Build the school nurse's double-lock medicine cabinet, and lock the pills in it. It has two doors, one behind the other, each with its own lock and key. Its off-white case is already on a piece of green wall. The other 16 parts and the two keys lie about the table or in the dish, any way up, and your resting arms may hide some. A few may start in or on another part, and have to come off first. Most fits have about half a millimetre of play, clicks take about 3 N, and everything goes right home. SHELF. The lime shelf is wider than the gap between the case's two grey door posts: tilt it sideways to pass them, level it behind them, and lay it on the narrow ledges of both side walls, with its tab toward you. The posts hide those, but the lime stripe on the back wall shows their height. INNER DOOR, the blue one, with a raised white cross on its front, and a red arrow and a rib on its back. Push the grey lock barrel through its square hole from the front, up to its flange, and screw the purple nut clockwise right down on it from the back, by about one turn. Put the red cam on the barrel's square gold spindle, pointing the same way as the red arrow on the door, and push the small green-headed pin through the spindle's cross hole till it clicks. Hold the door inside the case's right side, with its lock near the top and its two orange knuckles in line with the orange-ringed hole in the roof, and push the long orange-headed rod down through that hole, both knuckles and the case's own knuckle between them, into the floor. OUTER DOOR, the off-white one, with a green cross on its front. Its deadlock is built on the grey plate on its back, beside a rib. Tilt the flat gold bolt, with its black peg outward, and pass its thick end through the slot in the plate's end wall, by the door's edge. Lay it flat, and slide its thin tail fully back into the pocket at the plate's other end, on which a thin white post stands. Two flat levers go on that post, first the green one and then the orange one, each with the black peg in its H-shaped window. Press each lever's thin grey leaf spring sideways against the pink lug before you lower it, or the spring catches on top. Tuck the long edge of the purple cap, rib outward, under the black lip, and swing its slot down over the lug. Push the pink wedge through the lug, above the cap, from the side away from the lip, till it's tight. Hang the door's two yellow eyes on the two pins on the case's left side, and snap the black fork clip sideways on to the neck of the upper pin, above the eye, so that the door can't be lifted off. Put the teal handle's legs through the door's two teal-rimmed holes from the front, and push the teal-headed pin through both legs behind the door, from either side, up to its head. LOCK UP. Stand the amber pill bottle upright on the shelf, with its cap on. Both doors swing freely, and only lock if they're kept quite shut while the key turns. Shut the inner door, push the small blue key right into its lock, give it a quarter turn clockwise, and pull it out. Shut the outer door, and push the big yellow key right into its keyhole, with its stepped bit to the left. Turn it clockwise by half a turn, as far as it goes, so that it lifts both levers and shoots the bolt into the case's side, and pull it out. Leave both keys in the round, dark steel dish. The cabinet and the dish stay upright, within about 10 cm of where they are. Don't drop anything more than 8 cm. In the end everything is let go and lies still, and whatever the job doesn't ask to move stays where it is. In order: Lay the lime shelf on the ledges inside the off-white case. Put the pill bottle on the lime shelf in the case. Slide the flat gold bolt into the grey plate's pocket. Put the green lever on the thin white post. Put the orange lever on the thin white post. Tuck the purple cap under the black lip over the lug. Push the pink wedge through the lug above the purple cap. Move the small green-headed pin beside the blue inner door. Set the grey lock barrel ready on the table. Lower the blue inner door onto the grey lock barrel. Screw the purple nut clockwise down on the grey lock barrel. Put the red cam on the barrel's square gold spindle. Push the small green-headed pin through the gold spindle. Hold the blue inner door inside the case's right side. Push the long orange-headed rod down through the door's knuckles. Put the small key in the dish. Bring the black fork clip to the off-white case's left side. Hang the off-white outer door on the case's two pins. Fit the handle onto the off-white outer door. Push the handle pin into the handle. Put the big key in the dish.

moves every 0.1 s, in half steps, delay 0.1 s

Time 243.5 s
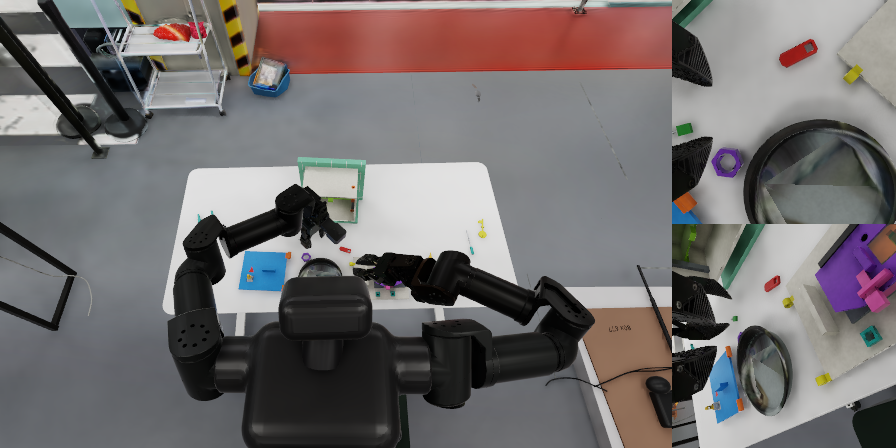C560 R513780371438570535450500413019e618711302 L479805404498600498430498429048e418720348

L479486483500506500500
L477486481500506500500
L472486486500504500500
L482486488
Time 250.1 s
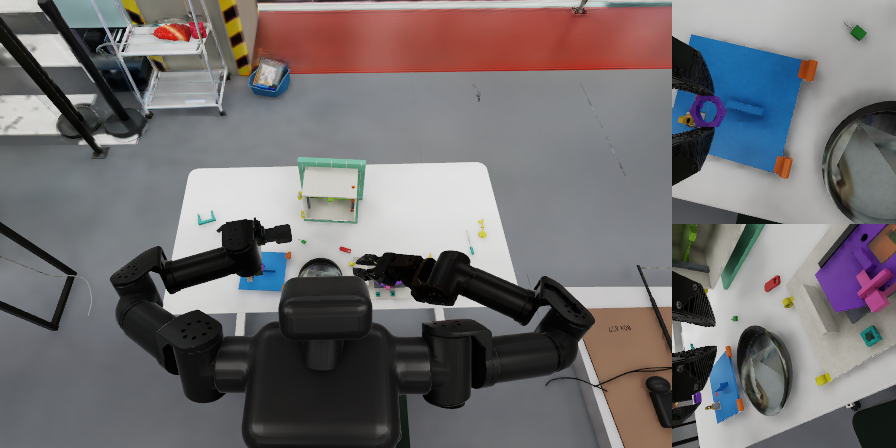C560 R513780371438570535450500413019e618711302 L434796376499600498522499403029e384719325

L475508491502476498490
L470510488502476500490
L487504496500488500490
L492502497500490500490
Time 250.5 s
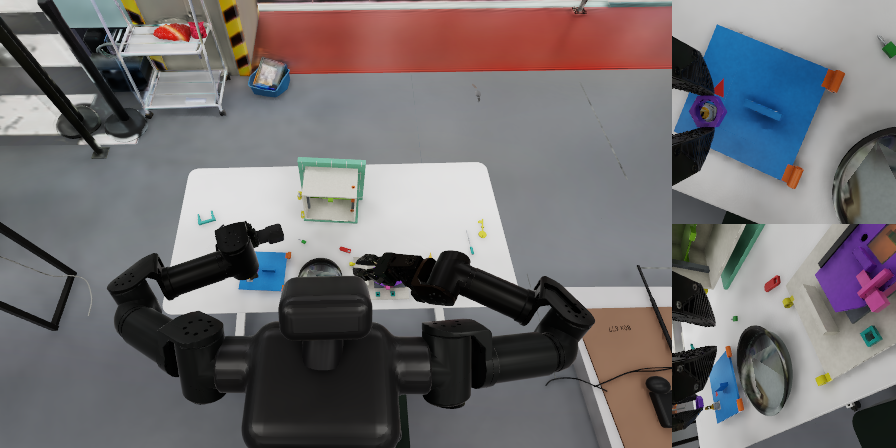C560 R513780371438570535450500413019e618711302 L430798374500600499536499407029e383722322

L488502498500488500490
L486510490498486498490
L489510491500488498490
L487506496500488500490
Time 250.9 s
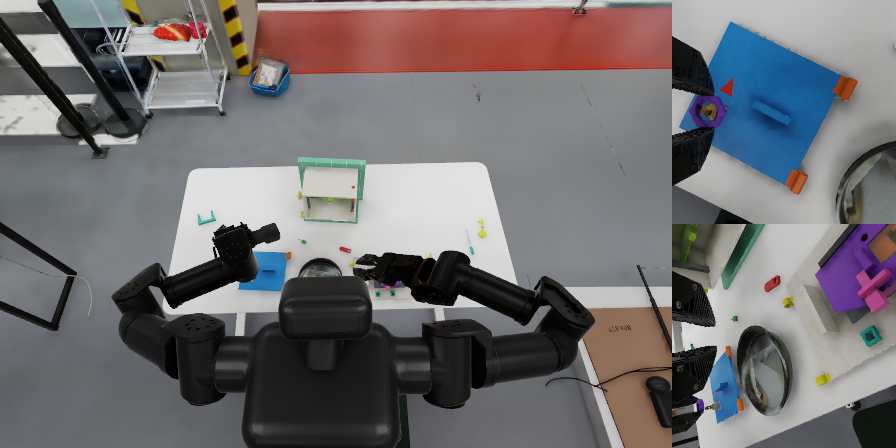C560 R513780371438570535450500413019e618711302 L427799373500600499543499410030e384727318

L489506495500488500490
L489506495500490500490
L495504497
hold
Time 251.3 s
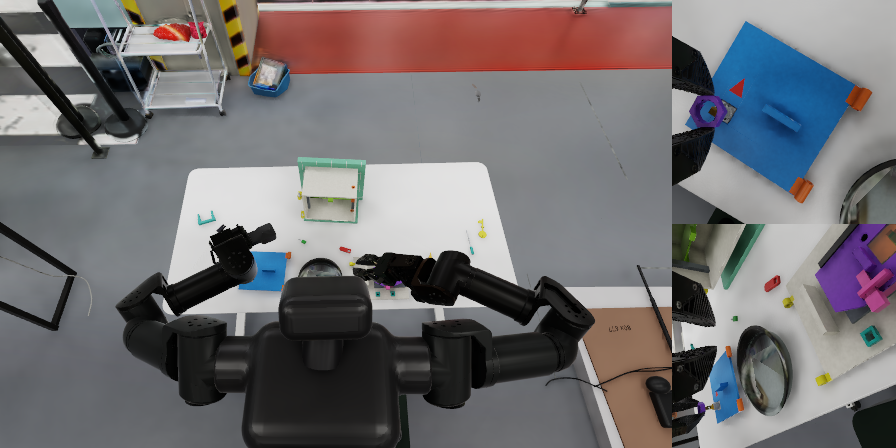C560 R513780371438570535450500413019e618712302 L425800371500600499549499413030e385732314

hold
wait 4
R470506502500494500507
R440510506500488500507
R426510508500486500505
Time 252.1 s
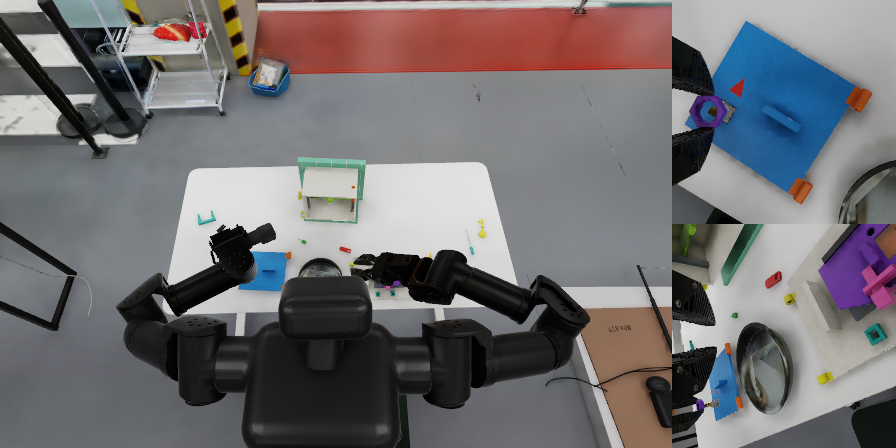C560 R509780371437570533453500412022e616714304 L425800372500600499549499413030e385732314

R451508509500492500500
R451508509500492500500
R439514511500488500500
R426512508500486500500
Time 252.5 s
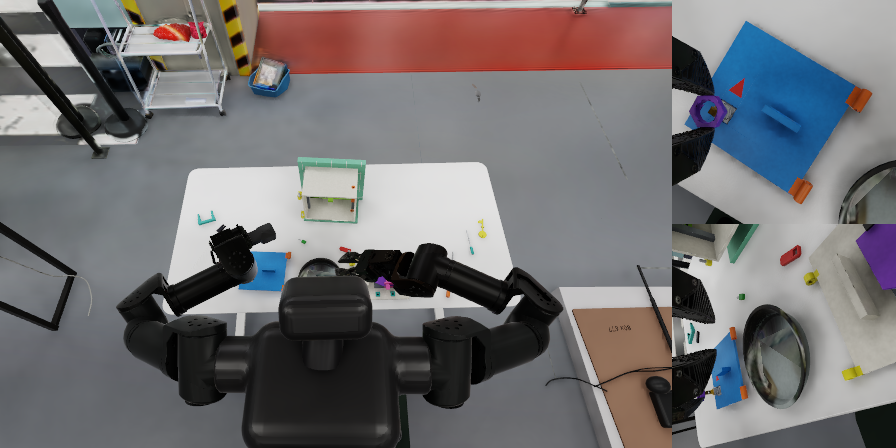C560 R497782372435570529460500408025e608723313 L425800372500600499550499413030e385732314

R452510507500492500500
R450508507500490500500
R439514511500488500500
R429512510500486500500
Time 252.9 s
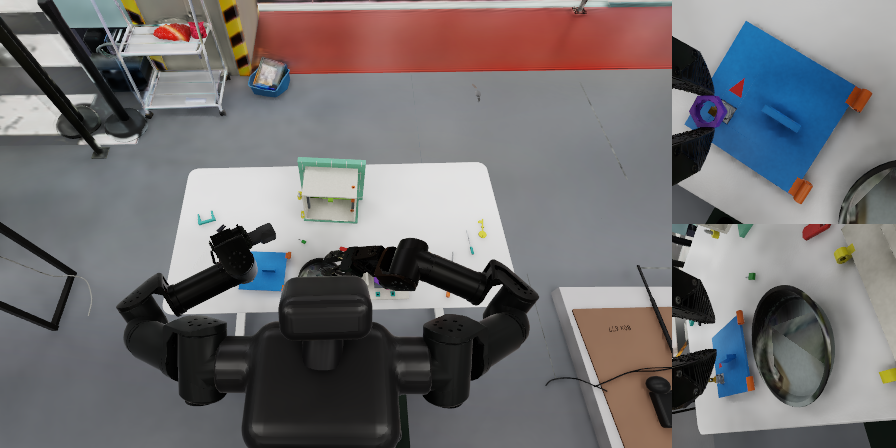C560 R485784373433570523468500405025e599728320 L425800372500600499550499413030e385732314

R452512507500492498500
R453510509500492498500
R441514510500488500500
R429514510500486500500
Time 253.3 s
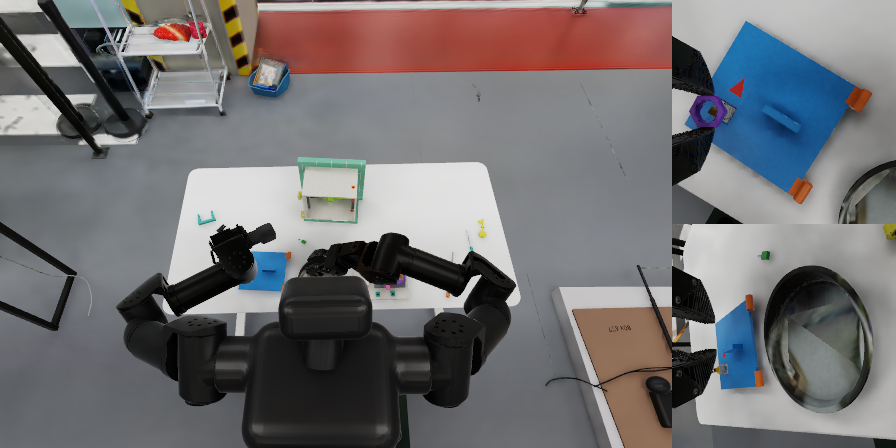C560 R473787375431570518475500403025e589731328 L425800372500600499550499413030e385732314

R452512507500492498500
R451508509500492500500
R441514510500488500500
R431512510500486500500
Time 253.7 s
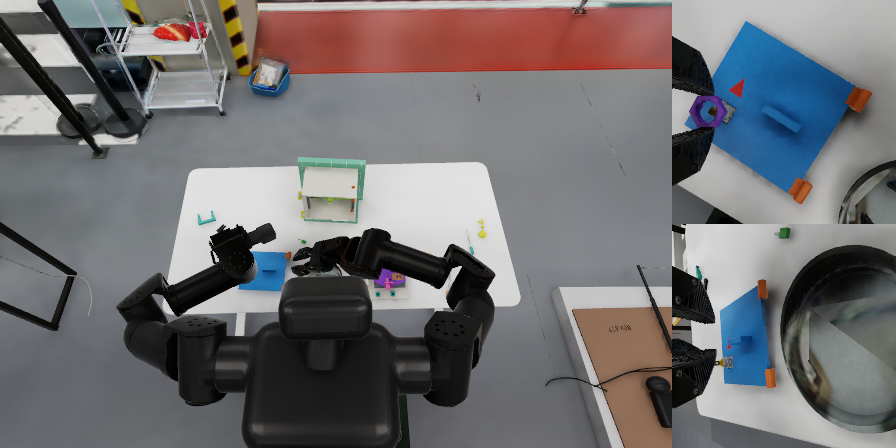C560 R461789376430570512483500401025e579732334 L425800372500600499550499413030e385732314

R453510509500492498500
R461508508500494498500
R463510507500492500500
R465508507500492500500
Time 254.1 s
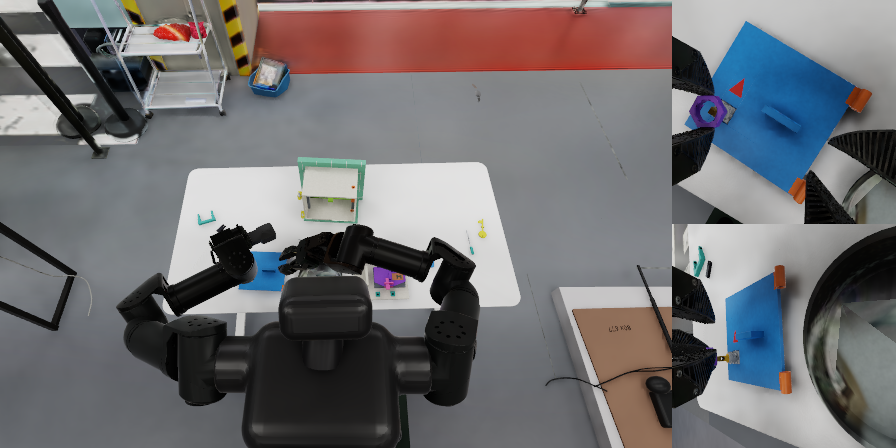C560 R450791377429571507490500400025e570732339 L425800372500600499550499413030e385732314

R475508506
R477504505500496500500
R480504505
R485504506
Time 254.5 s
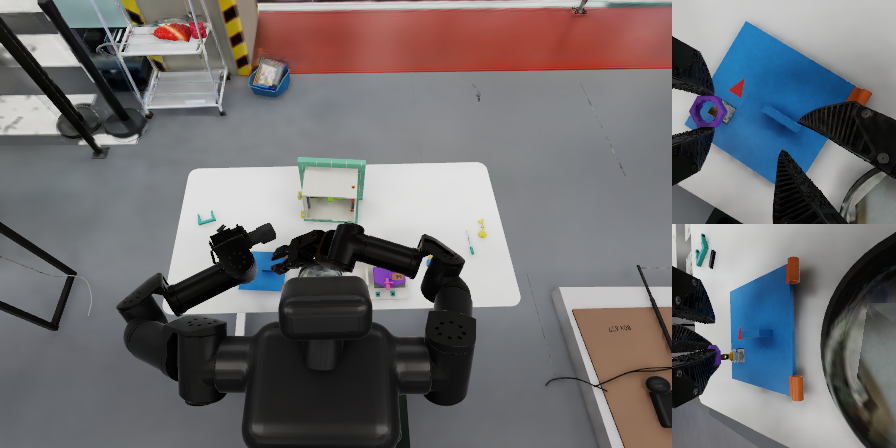C560 R445792378429571504494499400025e564731341 L425800372500600499550499413030e385732314

R484502502502496500500
R484502502
R486502504
R490502501
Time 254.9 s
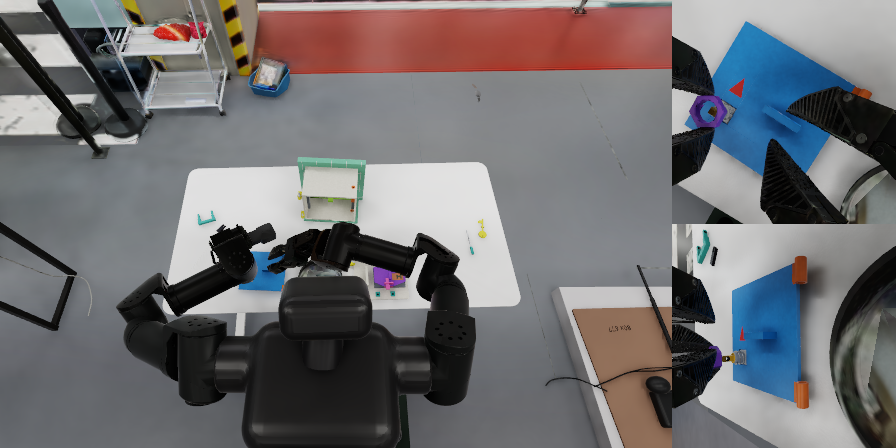C560 R442793379429571503496500400025e561731342 L425800372500600499550499413030e385732314

R494500503
hold
hold
hold
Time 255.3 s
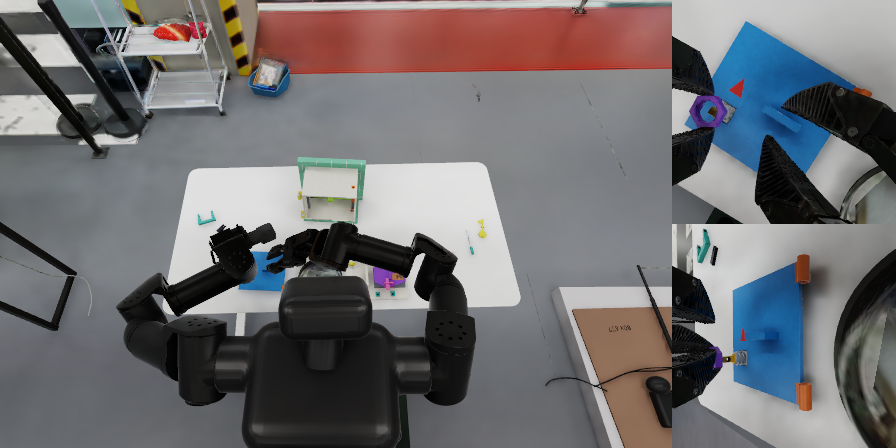C560 R441793379429571503496500400025e560731342 L425800372500600499550499413030e385732314

R492524501500498500500
R490544499
R494546497
R494538499
R494530499
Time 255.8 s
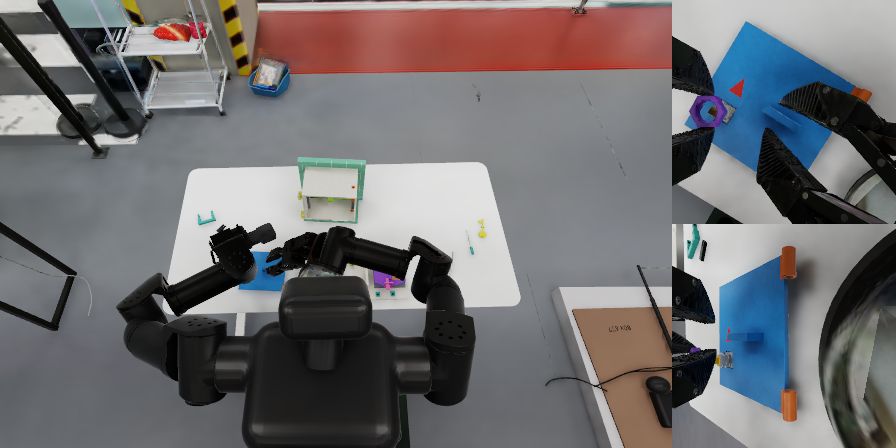C560 R439799379429571503497500400025e558733341 L425800372500600499550499413030e385732314

R495530497
R496524499
R498512498
R500510498
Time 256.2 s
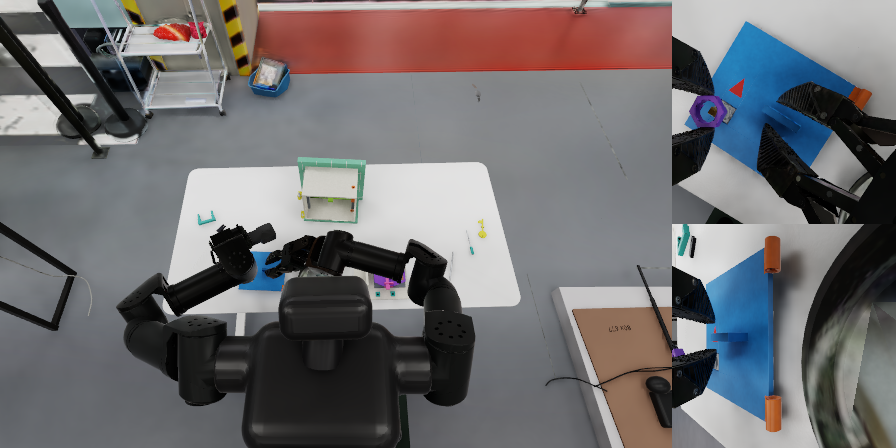C560 R438804379429571503497500400025e556734340 L425800372500600499550499413030e385732314

R498512498
R496518499e493496505
R496518499e493496505
R498514502
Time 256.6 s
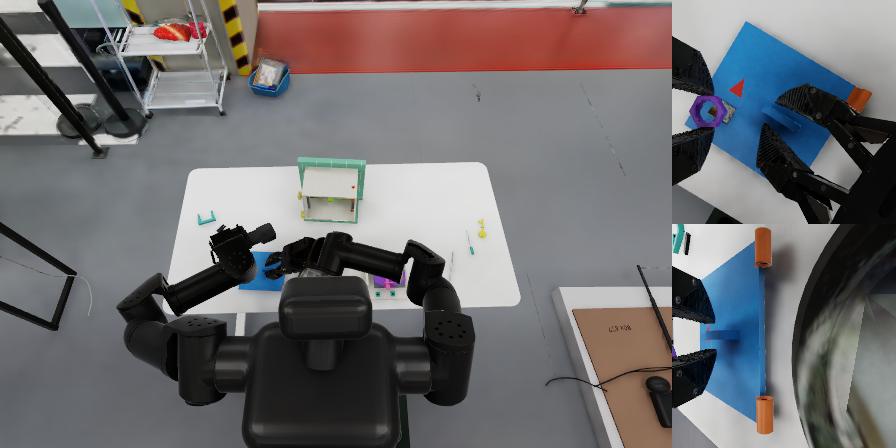C560 R437807379429570502497500400025e555734340 L425800372500600499550499413030e385732314

R500508502500500500475
R500502500498500500475
R500502498498500500483
R500502500500500500493
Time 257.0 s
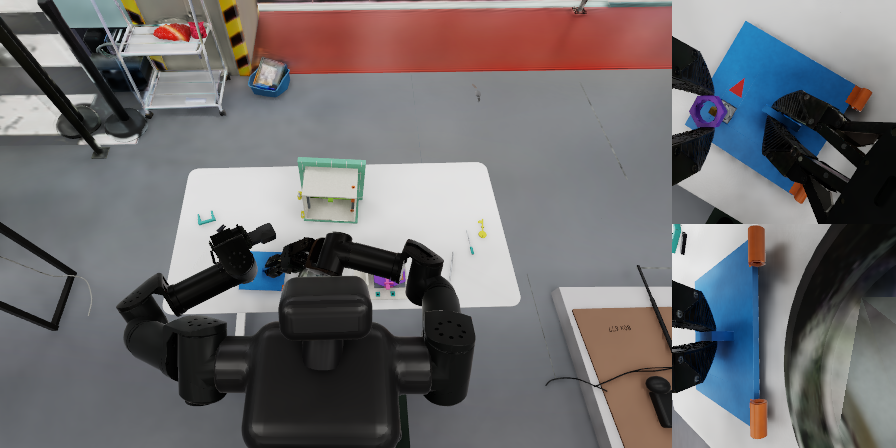C560 R437808379429570502497500400008e554734340 L425800372500600499550499413030e385732314

R500502500500500500493
R500502500500500500493
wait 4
L500512500
L498520502502500498490
L500524498
L498516498
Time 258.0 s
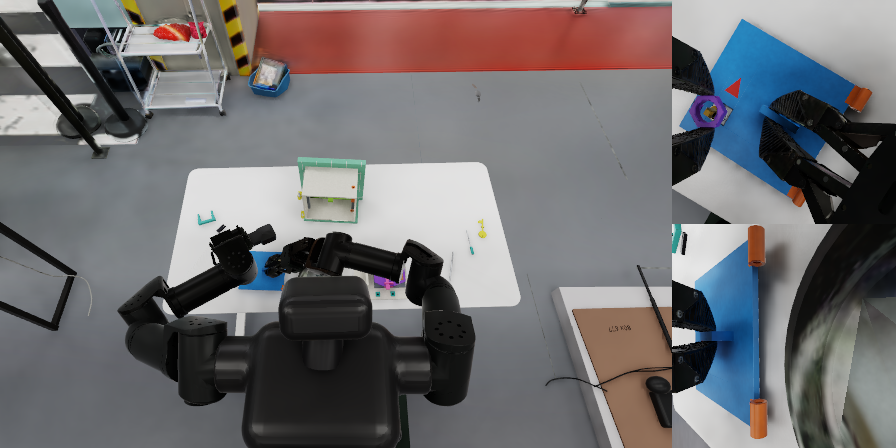C560 R437808379429570502497500400008e554734340 L425803372501600500549499413030e386734313

L500514498e498498498
L500514498e496496501
L500510498
L500512498
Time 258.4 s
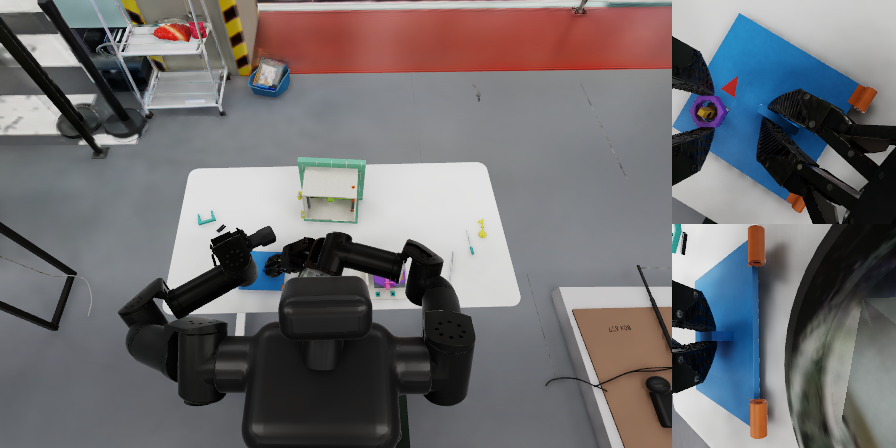C560 R437808379429570502497500400008e554734340 L425805372501600500550499413030e386734312

L500514498
L500512498
L500506498
L500506498
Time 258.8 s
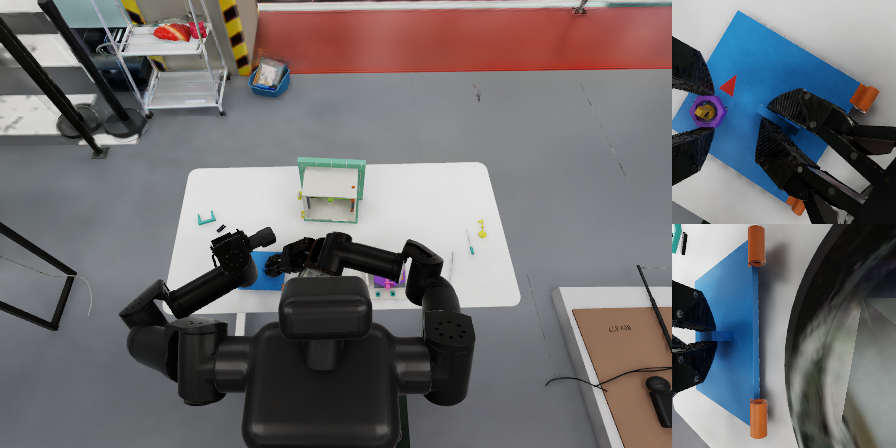C560 R437808379429570502497500400008e554734340 L425807372502600500550499413030e386735311

L500506498
L500506498
L500506498
L500506498
L500506498
L500506498
L500506498
L500506498
L500506498
L500506498
L500506498
L500508498500512500490
L500508498500524500490
L500508498500548502490
L499508496500568502490
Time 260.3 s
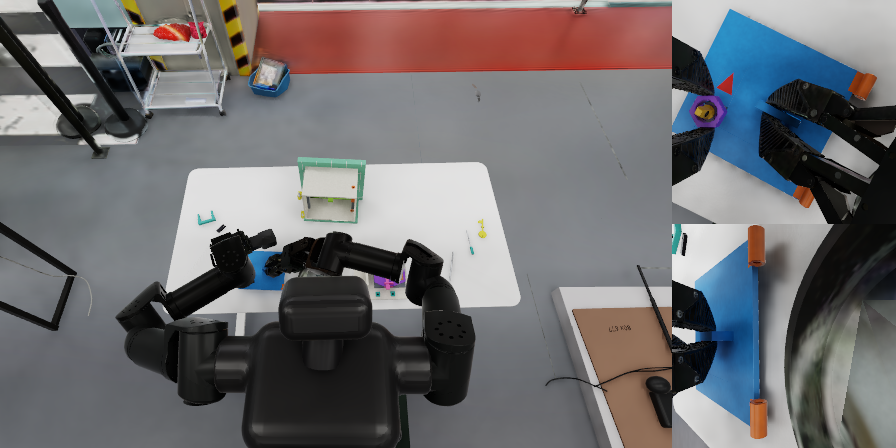C560 R437808379429570502497500400008e554734340 L425807372502600500537499407030e384734309

L499508496500572500490
L499508496500572500490
L499506496500572500490
L499504496500572500490
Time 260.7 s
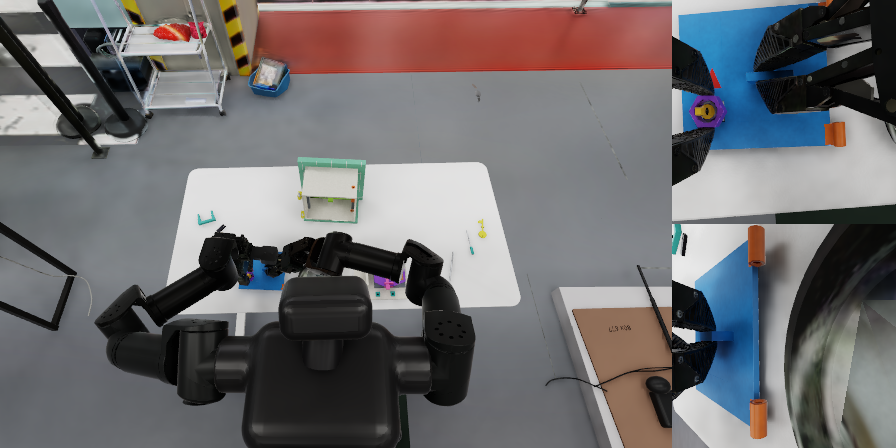C560 R437808380429570502497500400008e554734340 L425807373501600499485500401030e377727305

L499504496500552500490
L499506496500532500490
L499504496500546500490
L499504494498566500490
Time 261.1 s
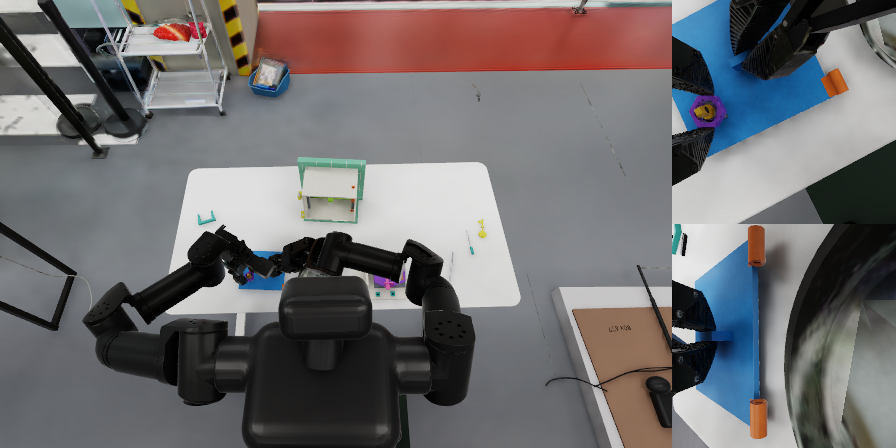C560 R437808380429570502497500400008e554734340 L425807373501600500449500414030e374722305

L499504496498572502490
L499504496500572502490
L499504496500570500490
L499504496498570500490
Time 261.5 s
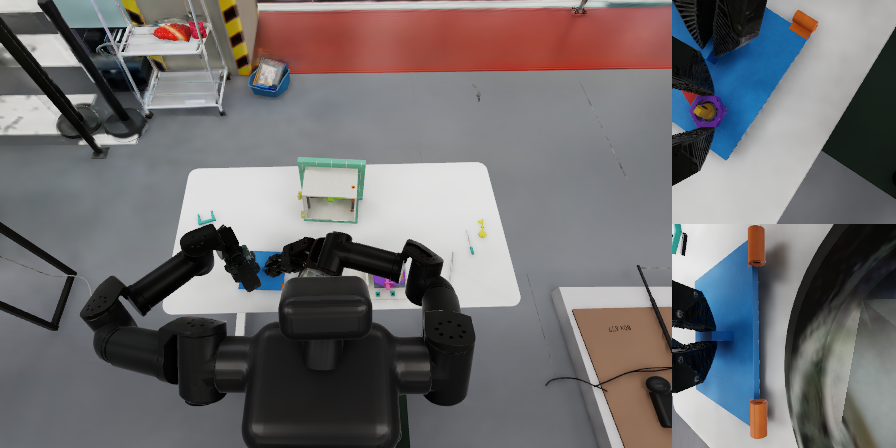C560 R437808379429570502497500400008e554734340 L425807372499600501412500452030e374719309

L500504498498552500490
L500504498498534500490
L499504496498546500490
L499504496500566500490
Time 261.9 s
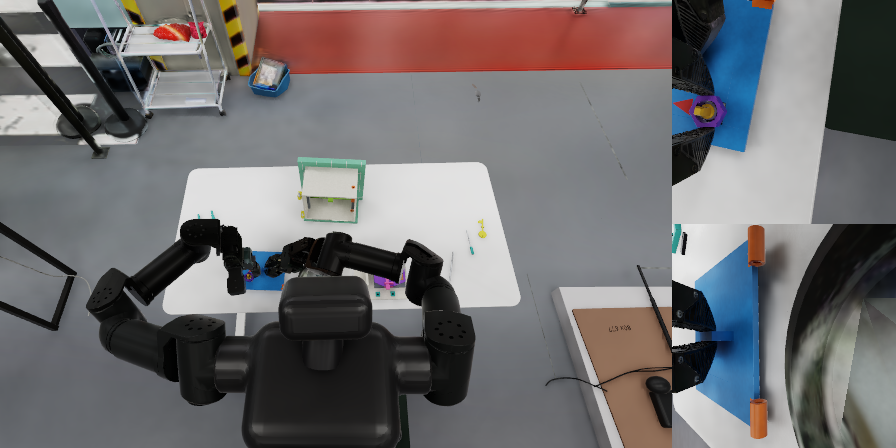C560 R437808379429570502497500400008e554734340 L425808372499600500401499489030e376719314

L498504498500572500490
L498502498498570502490
L497502496498570502490
L498502498498572502490
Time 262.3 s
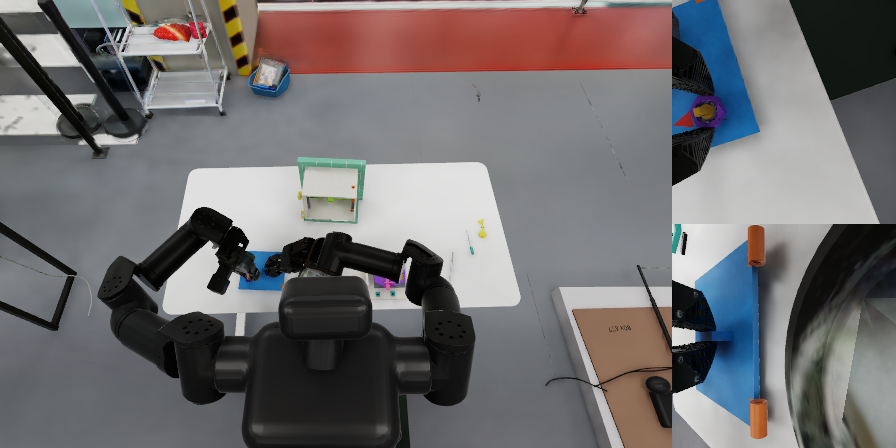C560 R437808379429570502497500400008e554734340 L426808372500600501409499540030e381719321

L498502498500552502490
L498502498500536502490
L497502496500548502490
L497502496500566502490
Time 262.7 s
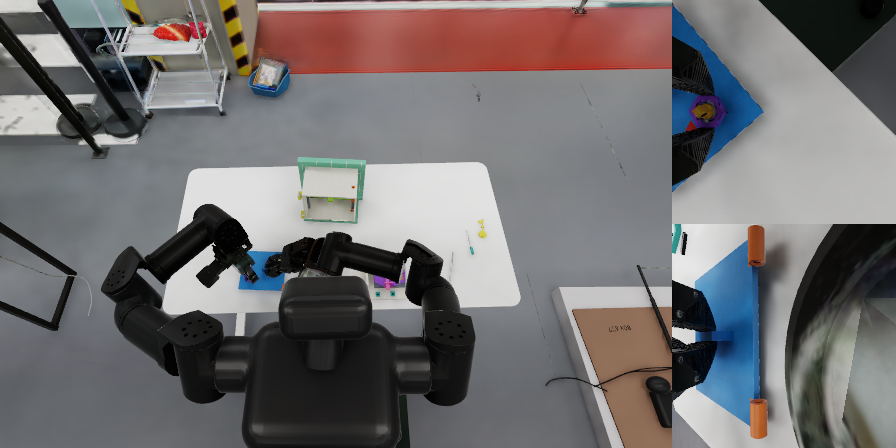C560 R437808379429570502497500400008e554734340 L426808372500600501429500570030e382716325

L497502496502580502490e475416512
L497502494503586504490e477418507
L495502493501586504490
R501500496 L495502493500578502490
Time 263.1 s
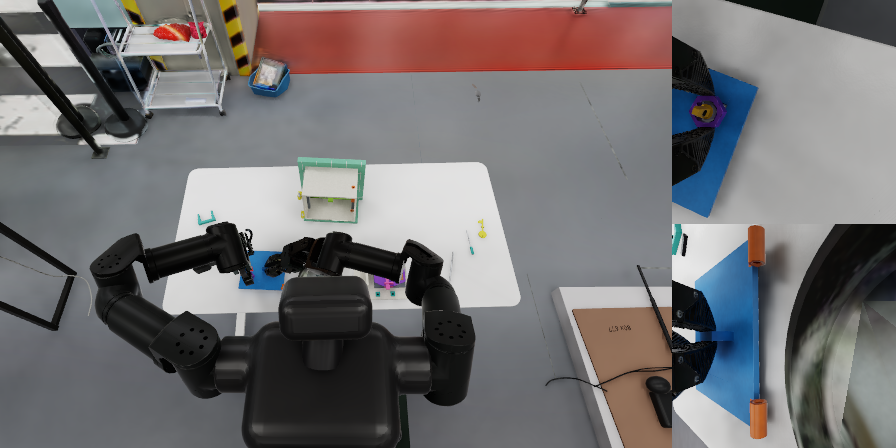C560 R437808380429570503496500400008e554734340 L426808372500600502474499597030e378703327

R501500496 L495502495500542502490
R501500496 L495502495500510502490
L495500497
L496500499
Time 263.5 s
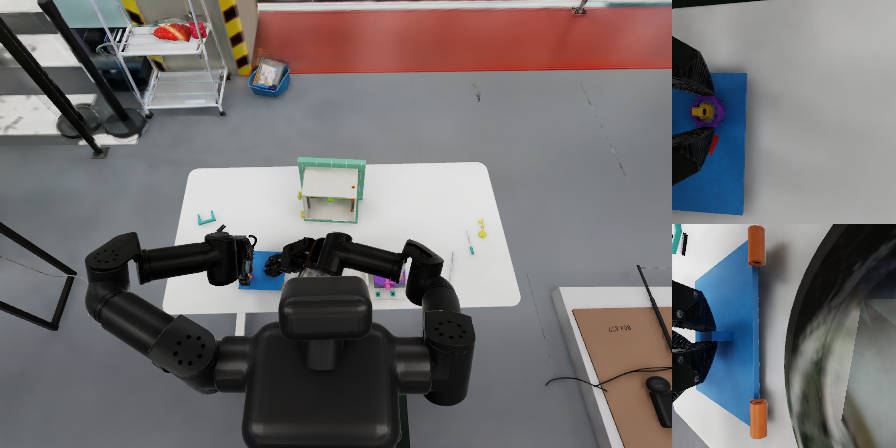C560 R437808379429570502497500400008e554734340 L426808372500600502501498600030e376698326

L496500499
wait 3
L498500500500500500521
L498500500500500500521
L498500500500500500519
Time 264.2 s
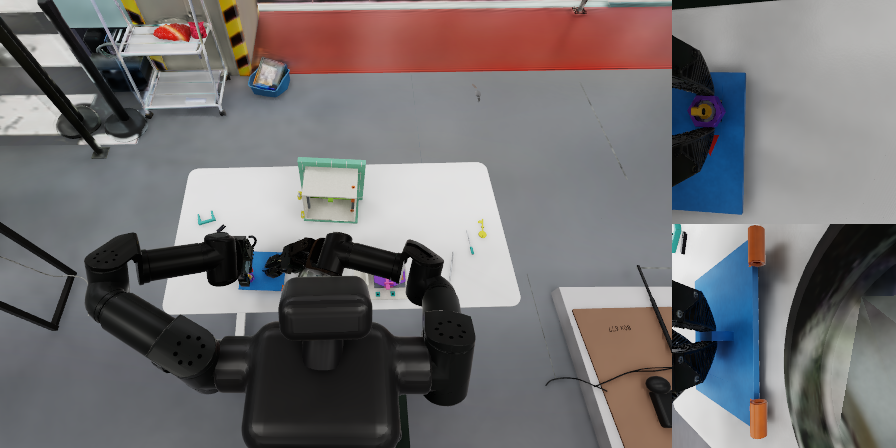C560 R437808379429570502497500400008e554734340 L425808372500600502501498600036e376698326

L504502497498500500508
L504502497
L504500497
hold
